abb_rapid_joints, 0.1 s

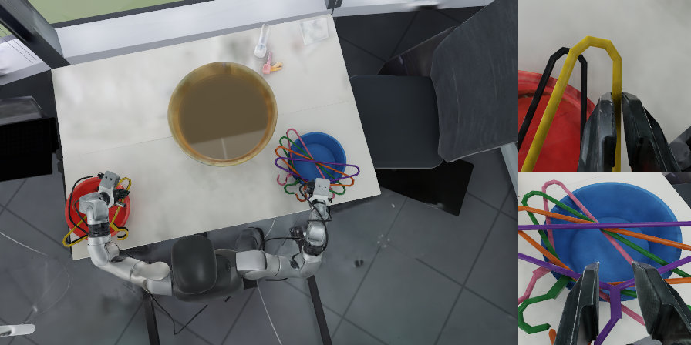R joints 11 -56 -60 -15 59 72 9, 225 -418 146, 77 -24 -59, -30 -95 -2, 26. L joints -61 72 -29 19 -25 69 -72, 324 252 131, 28 -42 -86, -51 -83 23, 7. Camera 25 -171 1478, 20 -4 -98, -20 -98 0
T_ROB_R: MoveAbsJ [10.9,-55.6,-59.5,-14.9,59.3,72.4,8.6], vmax, fine, tool0;
T_ROB_R: g_MoveTo 25.7;
T_ROB_L: MoveAbsJ [-61.3,72.1,-28.9,19.4,-25.3,69.1,-71.8], vmax, fine, tool0;
T_ROB_L: g_MoveTo 6.7;

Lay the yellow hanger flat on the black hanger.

T_ROB_R: MoveAbsJ [16.3,-50.0,-58.0,-17.8,55.8,66.0,11.2], vmax, fine, tool0;
T_ROB_R: g_MoveTo 26.5;
T_ROB_L: MoveAbsJ [-56.3,70.7,-26.5,20.6,-25.8,65.1,-68.9], vmax, fine, tool0;
T_ROB_L: g_MoveTo 0.0;
